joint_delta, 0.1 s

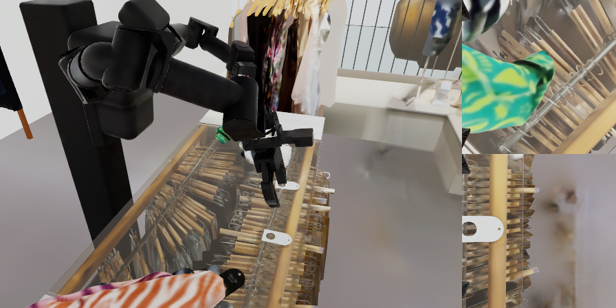R joints 58 -145 -43 -83 -156 36 -35, 571 -223 152, 30 0 -95, 0 -100 0, 103. L joints 39 80 25 -120 -10 -19 -77, 267 342 70, -10 -16 -98, -72 69 -4, 103. Camera 660 -958 759, -26 81 -53, 95 30 0

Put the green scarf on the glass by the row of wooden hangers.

L518532491503507476506500
